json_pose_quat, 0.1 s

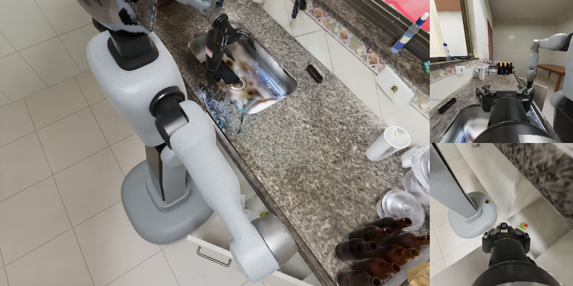R 99 -378 -162, 19 33 -92, 83 -55 -2, 22. L 401 31 222, 0 -98 -18, -100 0 0, 99. Camera -114 -562 999, 24 38 -89, 85 -53 0
{"right": {"position": [0.099, -0.378, -0.162], "rotation": [0.102, -0.865, -0.463, -0.166], "gripper": 0.022}, "left": {"position": [0.401, 0.031, 0.222], "rotation": [0.456, 0.542, -0.542, 0.453], "gripper": 0.099}}

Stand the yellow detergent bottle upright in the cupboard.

{"right": {"position": [0.110, -0.382, -0.226], "rotation": [0.074, -0.900, -0.388, -0.182], "gripper": 0.000}, "left": {"rotation": [0.456, 0.542, -0.542, 0.452], "gripper": 0.100}}
